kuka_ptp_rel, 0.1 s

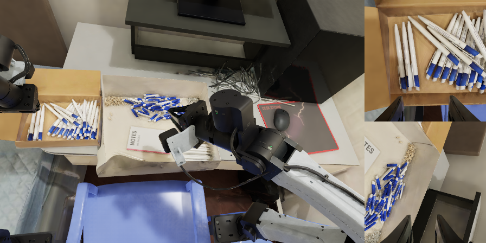R joints 42 65 58 -26 -1 -90, 268 -89 249, 61 57 -55, 42 36 84, 23. L joints -7 92 81 -62 -2 -7, 348 297 156, 28 0 -96, 0 -100 0, 41. Camera 5 0 715, 46 -20 -87, -10 -98 18

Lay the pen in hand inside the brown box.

END
